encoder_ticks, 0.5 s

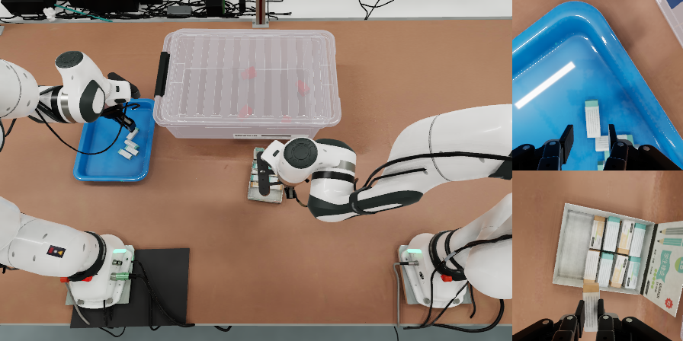R joints 50 10 14 -138 -20 149 -12, 228 -68 101, 15 0 -99, 99 8 15, 18. L joints -15 7 10 -147 -3 154 33, 448 496 66, -1 -2 -100, -57 -82 2, 42. Camera -82 21 1040, 35 1 -94, 0 -100 -1
2620,2158,2212,483,1824,3748,1906,18,1875,2128,2157,376,2010,3800,2427,42

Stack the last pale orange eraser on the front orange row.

2694,2278,2187,635,1726,3690,2118,0,1875,2128,2157,376,2010,3800,2427,42
